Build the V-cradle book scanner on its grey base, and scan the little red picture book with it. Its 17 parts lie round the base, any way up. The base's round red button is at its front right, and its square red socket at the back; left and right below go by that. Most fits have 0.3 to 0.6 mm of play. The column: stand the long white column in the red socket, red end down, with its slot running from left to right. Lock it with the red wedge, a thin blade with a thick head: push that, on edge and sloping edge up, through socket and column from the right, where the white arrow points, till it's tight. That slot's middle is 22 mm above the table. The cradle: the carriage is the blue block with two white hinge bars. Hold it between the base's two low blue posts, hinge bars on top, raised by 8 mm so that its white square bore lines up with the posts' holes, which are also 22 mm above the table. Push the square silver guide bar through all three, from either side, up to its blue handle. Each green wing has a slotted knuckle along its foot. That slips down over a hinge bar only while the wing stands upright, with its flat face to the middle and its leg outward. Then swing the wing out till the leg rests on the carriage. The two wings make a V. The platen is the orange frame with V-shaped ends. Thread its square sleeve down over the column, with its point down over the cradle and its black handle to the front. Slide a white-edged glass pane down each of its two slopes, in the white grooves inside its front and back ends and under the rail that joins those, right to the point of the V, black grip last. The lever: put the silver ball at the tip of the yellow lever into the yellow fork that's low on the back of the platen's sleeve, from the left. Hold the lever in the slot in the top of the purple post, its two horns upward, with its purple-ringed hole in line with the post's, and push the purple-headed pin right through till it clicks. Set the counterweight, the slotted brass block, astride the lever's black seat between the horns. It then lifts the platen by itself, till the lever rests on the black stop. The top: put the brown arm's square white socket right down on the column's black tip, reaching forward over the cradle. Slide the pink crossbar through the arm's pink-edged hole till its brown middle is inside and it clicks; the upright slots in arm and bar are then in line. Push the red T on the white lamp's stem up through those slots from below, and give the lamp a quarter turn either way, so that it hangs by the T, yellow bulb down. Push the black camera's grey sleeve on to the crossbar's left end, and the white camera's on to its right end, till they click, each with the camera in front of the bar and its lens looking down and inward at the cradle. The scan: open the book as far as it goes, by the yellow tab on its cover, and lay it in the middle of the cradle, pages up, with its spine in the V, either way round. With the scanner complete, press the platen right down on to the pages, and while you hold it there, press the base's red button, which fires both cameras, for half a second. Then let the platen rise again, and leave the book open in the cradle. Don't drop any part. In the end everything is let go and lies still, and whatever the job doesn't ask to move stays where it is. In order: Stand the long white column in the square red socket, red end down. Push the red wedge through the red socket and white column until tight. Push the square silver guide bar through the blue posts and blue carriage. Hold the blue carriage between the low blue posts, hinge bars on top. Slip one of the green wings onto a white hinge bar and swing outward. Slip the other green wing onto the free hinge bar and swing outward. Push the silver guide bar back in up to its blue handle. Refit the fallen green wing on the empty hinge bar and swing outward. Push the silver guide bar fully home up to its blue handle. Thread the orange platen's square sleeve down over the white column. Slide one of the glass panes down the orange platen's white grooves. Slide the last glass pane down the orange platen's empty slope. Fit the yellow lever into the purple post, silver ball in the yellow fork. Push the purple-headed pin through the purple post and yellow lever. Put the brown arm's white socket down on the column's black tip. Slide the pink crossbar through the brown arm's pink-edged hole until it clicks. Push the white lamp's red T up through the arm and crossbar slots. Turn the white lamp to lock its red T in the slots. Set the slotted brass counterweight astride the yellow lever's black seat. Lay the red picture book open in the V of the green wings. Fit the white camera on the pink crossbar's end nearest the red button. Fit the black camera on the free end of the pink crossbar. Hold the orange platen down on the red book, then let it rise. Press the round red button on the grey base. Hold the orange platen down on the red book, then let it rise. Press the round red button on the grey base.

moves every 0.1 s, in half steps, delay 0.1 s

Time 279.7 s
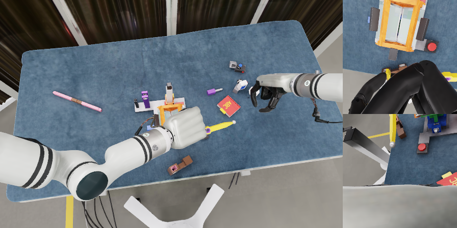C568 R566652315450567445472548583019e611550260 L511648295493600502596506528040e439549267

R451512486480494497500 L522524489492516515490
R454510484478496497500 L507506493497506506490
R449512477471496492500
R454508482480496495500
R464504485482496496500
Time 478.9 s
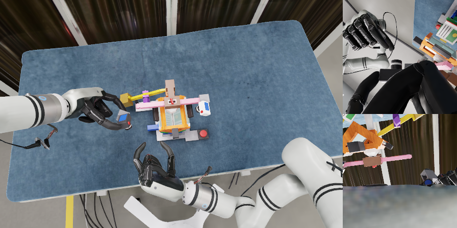C568 R493635285484511598402484486035e581620268 L471627299592532476501557582061e408537238

R571504525480504512500 L493518521518492486490
R571504525480504512500e550484490 L491522521518492486490
R571506525481504510500e552482489 L489524521518490486490
R546504518489504505500 L494516511511494491490
R544502516489506507500 L493518511513494492490
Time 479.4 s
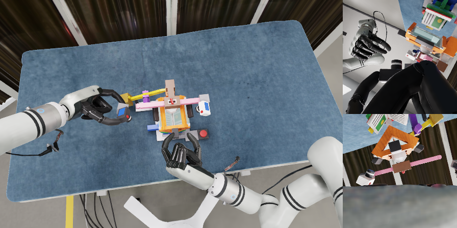C568 R510636291484527595404472492035e593616267 L469632304596524488501543590061e402546237

R558504520480506512500 L490522517520494488490
R567504525480508512500 L486528512518492488490
R568502523482510512500 L488524513520490488490
R570504523480510514500 L491520511524490489490
R562504520482510512500 L489520505519492490490
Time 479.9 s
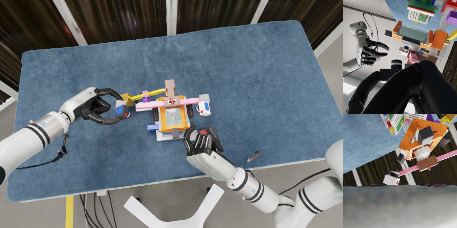C568 R524637296486542590408461504035e600612265 L467638308599516497498527596061e397558236

R562504522482510514500 L494516501521492491490
R568504523480510518500 L498512498527492491490
R558502522485510510500 L502510496521492491490
R558504522484512512500 L512506498521492491490
R564504522480512518500 L524502499528492489490
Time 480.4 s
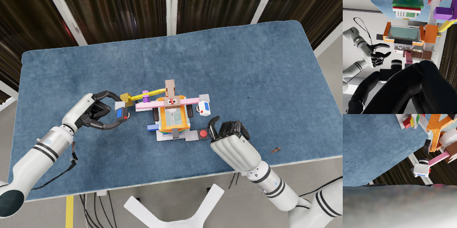C568 R539638301486555583415450519035e606608262 L466641308599508507493507600061e394576232

R552502517484510512500 L523502497519496490490
R552502517484510512500e531478480 L520502499507498495490
R562504522477512519500e535474476 L522498505
R550500519487510510500 L518498502
R548500518486510512500 L508494503
